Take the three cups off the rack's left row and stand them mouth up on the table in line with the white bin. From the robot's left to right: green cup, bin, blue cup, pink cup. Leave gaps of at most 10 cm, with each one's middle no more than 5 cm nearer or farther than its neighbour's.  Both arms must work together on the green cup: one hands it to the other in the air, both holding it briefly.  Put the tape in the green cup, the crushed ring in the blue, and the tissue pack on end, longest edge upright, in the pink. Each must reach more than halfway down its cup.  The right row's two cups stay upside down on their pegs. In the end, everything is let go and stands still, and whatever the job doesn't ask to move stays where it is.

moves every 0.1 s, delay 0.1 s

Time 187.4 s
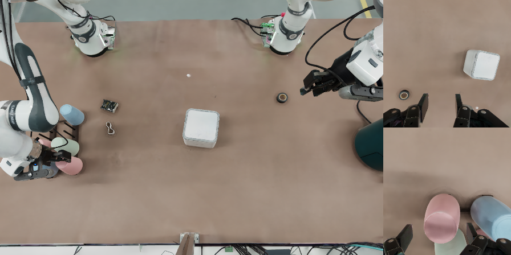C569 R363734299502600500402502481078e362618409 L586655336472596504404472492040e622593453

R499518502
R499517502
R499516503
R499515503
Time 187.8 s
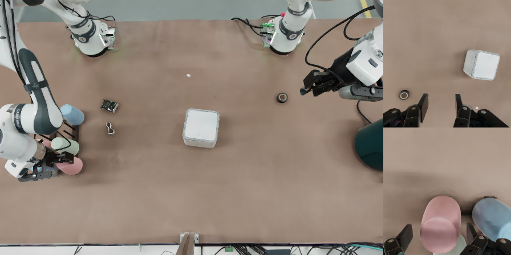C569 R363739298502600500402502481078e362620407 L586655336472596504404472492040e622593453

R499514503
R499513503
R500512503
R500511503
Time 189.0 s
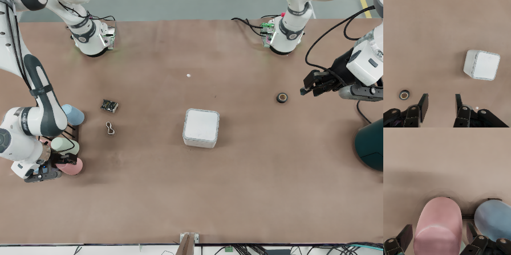C569 R363745299501600500402501480078e362622405 L587655336472596504404472493040e622593453

hold
R499498501
R499498501
R499498501
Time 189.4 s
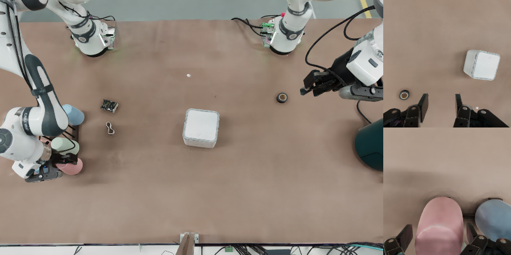C569 R363745299500600500402500481078e362622405 L587655336472596504404472493040e622593453

hold
hold
hold
hold
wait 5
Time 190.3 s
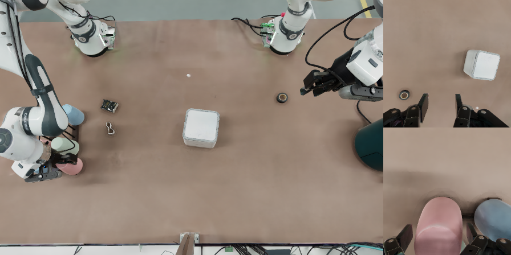C569 R363745299500600500402500481078e363622405 L587655336472596504404472493040e622593453

hold
R500500501500500500460
R500501501500500500460
R500501500500500500460
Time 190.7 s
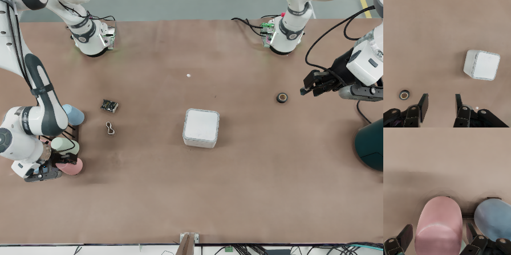C569 R363745299500600500402500481071e363622405 L587655336472596504404472493040e622593453

R500501500500500500460
R500501500500500500460
R500501500500500500460
hold
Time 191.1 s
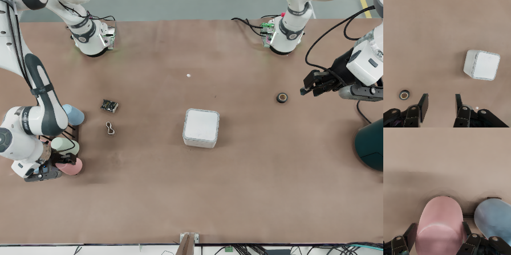C569 R363745299500600500402500481066e363621406 L586655336472596504404472493040e622593453

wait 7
R500486500 L486504502500501504500
R500472500 L471508504500501508500
R500458500 L457511505500502511500
R500461501 L461512504500501511500
R499456503 L458514503500501512500
R499455503 L456514502500501514500
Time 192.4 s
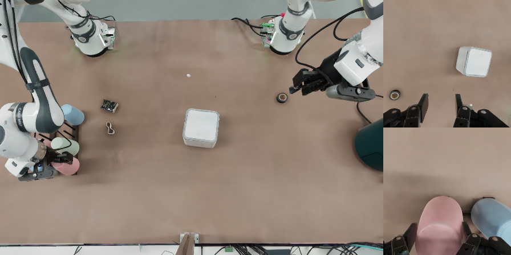C569 R363736298500600499402500481066e363618408 L578656338467594506406467494040e622593453

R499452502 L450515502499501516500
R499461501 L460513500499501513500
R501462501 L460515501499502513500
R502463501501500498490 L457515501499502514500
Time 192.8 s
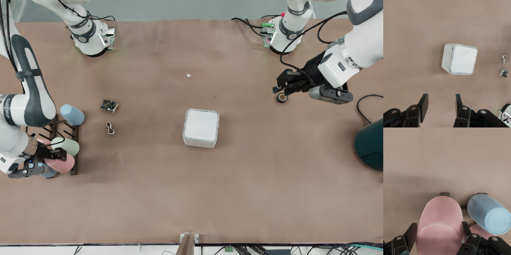C569 R363725299500600499402500481059e362614413 L566659340457590507410458494040e621593453

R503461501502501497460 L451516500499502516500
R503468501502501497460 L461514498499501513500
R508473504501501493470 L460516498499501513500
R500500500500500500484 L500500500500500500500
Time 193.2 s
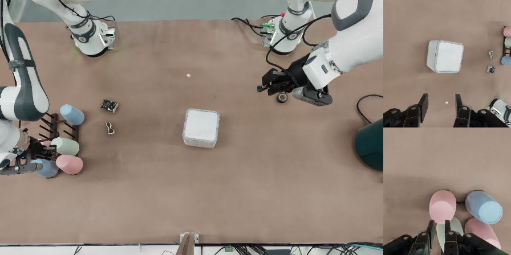C569 R363715300501600499402501482002e362611416 L553662343448585509415448496040e620593453

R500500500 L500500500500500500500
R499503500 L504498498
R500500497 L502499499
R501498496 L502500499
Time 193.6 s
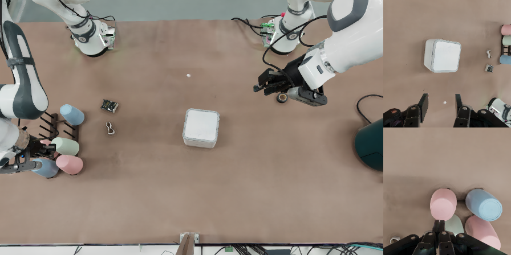C569 R363715302501600499402500481000e362610417 L553662343448585509415448497040e620594453

R501497495
R501498496499500500540
R500498496499500500540
R500498497500500500540
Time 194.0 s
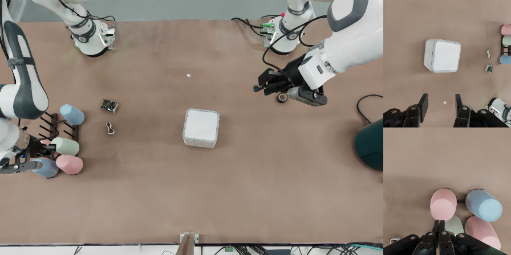C569 R363715301500600499402500481006e362610417 L553662343448585509415448497040e620594453

R500498497500500500540
R500498498500500499540
R500499499500500499540
R500500500501500499533
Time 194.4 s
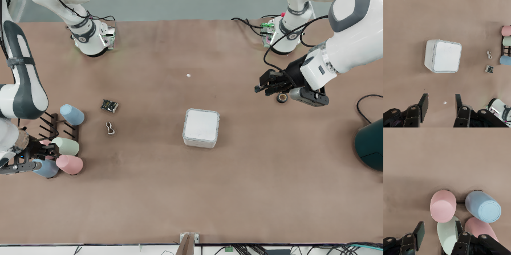C569 R363715301500600498402500481052e362610417 L554663342448585509415448496040e620594453

R500501500501500499521 L498500501
R500501500501500499510
hold
hold
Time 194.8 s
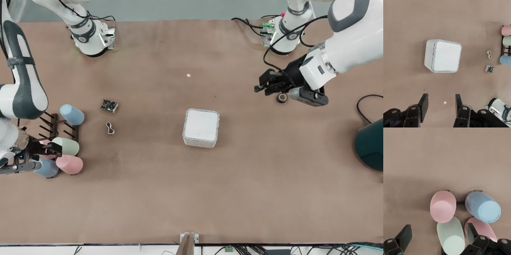C569 R363714300500600498402500481079e362610417 L554663343448585509415448496040e620594453

hold
hold
R501502499
R501502499
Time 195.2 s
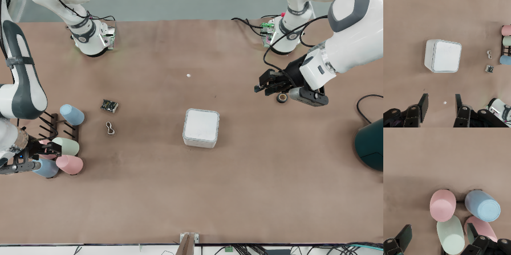C569 R363714301500600499402500482079e362610417 L554663343448585509415448496040e620594453

R502502499
R502516497
R503530496
R502537495500499500500
